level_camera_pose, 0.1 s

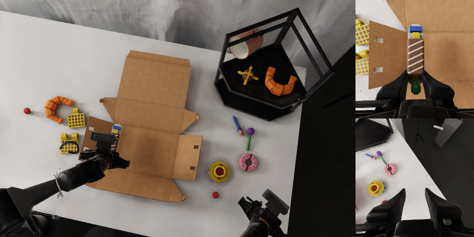R 270 1110 25, 37 86 35, 74 -5 -67, 48. L -237 1212 215, 6 93 35, 98 1 -18, 34. Camera 1272, 0 96 28, 100 0 0
R568777256537586535574495433048 L441803304506593535598501482034

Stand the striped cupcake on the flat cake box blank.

R567776255539584537571498430049 L441805304506593536598501482000
